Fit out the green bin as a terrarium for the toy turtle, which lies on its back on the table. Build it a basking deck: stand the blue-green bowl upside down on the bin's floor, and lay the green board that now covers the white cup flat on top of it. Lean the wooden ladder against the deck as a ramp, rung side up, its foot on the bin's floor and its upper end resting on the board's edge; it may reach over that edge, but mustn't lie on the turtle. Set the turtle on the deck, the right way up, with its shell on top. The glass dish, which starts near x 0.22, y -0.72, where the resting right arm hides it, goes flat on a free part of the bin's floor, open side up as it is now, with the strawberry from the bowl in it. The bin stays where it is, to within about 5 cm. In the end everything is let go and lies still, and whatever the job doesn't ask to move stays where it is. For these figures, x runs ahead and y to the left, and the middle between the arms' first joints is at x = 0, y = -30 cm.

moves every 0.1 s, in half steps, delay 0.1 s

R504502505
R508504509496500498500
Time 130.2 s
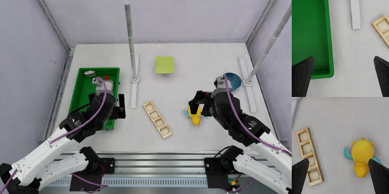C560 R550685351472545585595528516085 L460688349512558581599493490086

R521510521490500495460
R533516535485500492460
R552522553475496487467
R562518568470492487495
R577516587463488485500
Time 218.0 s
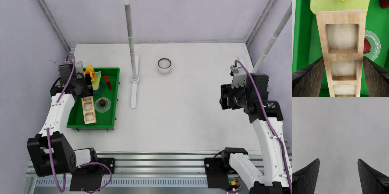C560 R580688355486570570598501518054 L419703377494576564599497513054

L475506532531532510490
L491516524521524508490
L496524517515518508490
L496518517514512507490
L493514517512508505490
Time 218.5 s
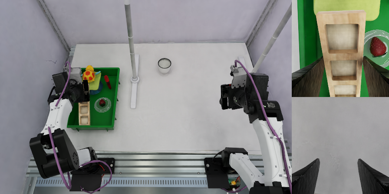C560 R580688355486570570598501518054 L415710376501573568600498501054

L492502521512506505490
L492496521511506504490
L492492521511506504490
L492490521511506504490
L493488519511504504490
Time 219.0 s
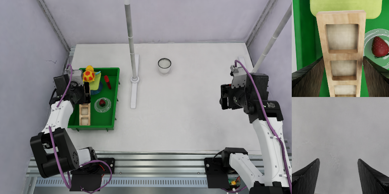C560 R580688355486570570598501518054 L415713376501573568600499499054

L493488519511504504490
L493488519510504502490
L495492515507504502490
L498494510
L500494506
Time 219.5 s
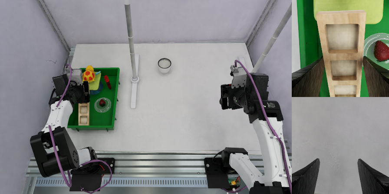C560 R580688355486570570598501518054 L414712378502570571600500497054

L501494502
L501496502
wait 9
L500504500498500501490
L500510500494500502490
L499520498491500502490
L499526498489500502490
L497526497489500502490
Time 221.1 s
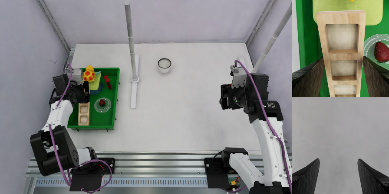C560 R580688355486570570598501518054 L414713378502571570600500497054

L496524498489500502490
L496516498493500504490
L496516501493500504490
L497516500493502504490
L496514498493502504490
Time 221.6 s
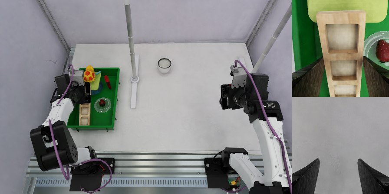C560 R580688355486570570598501518054 L415717378503574567600499497054

L494510500
L496504501
L496502501
L496502501
L496502501
L497502500
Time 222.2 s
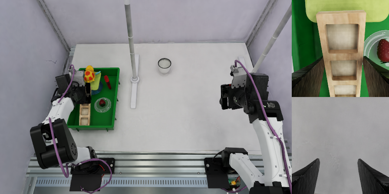C560 R580688355486570570598501518054 L414718378503575566600500496054

hold
L499502496
hold
hold
hold
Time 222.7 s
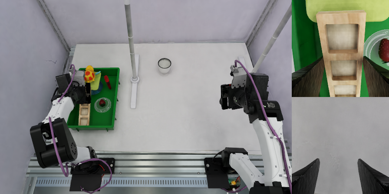C560 R580688355486570570598501518054 L414719378502576565600501495054

hold
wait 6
L501500502503500500515
L501500502503500500515
L500500500503500500514
L500498500
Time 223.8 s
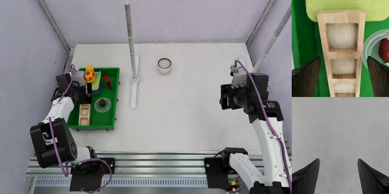C560 R580688355486570570598501518054 L414719378502576565600501495067

L501492492
L501484486
L500468476
L502458466502500499500
L499442466503500497500
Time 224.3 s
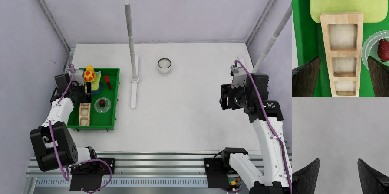C560 R580688355486570570598501518054 L414716378501574567600502495068

L497428473507498496500
L497408484512500495500
L498400491516500494500
L499404490516500494500
L501412492515500492500
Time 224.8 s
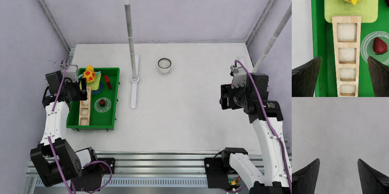C560 R580688355486570570598501518054 L413701375500568573600503497068

L504434489509500492500
L503452492506500492500
L505476490501500492500
L505490490499500493500
L505496493498500494500
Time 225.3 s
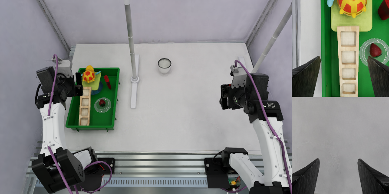C560 R580688355486570570598501518054 L412687375500561579600503497068

L503494495499500493500
L502494496
L502494496
L500494497
L502496499
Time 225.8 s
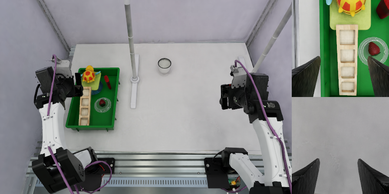C560 R580688355486570570598501518054 L412687374502561579600502497068

hold
hold
hold
hold
hold
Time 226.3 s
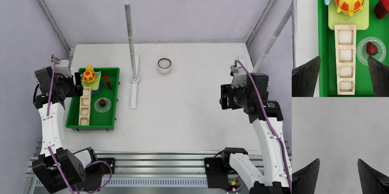C560 R580688355486570570598501518054 L413687374503561579600500497068

hold
hold
hold
hold
hold
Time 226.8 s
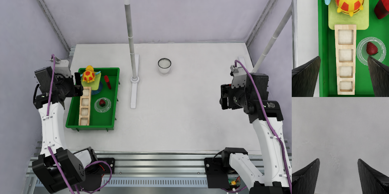C560 R580688355487570570598501518054 L413687374503561579600500497068

hold
hold
hold
hold
hold
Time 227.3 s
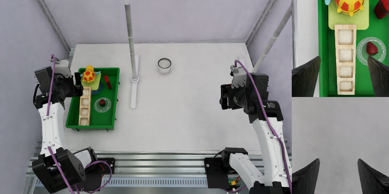C560 R580688355487570570598501518054 L413687374503561579600500497068

done
